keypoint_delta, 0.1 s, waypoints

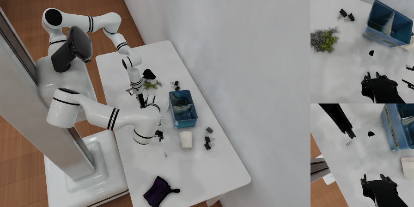R -8 1026 501, -4 100 0, 100 4 -8, 62. L -72 1012 685, 13 98 -14, 44 -18 -88, 28. Camera 1088, 0 82 58, 100 0 0

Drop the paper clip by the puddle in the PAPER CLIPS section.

R506500492499499500499500500 L491503500498502505502500497
